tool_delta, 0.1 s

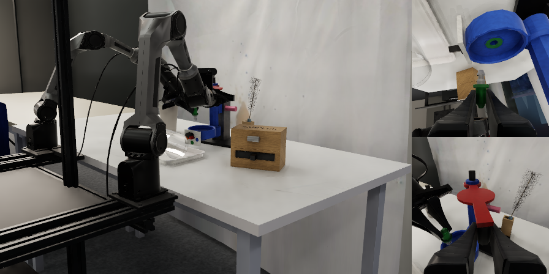R 24 157 1408, 22 12 97, 98 -2 -22, 17. L -46 204 1481, 61 64 -46, 70 -16 70, 14. Camera 349, 0 20 98, 100 0 0

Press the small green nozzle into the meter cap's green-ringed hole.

R497472499503499499483 L508521509498493488486
